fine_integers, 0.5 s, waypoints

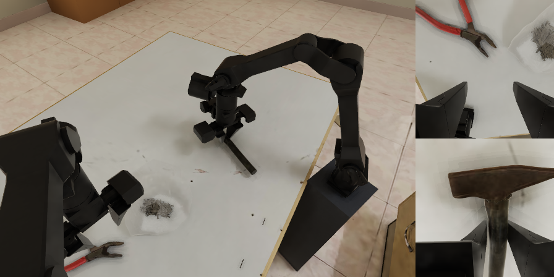R 318 -138 28, 0 -1 -100, -11 -99 1, 17. L 198 268 148, -3 0 -100, 17 -99 -1, 51. Camera -69 223 625, 53 -40 -75, -61 -79 0
31827,-13802,2838,31288,-1691,-10,1730,19838,26839,14768,-31255,-2690,464,5137

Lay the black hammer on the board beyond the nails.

31626,-13624,4075,31342,-535,-115,0,19833,26931,14756,-31245,-2737,466,5216
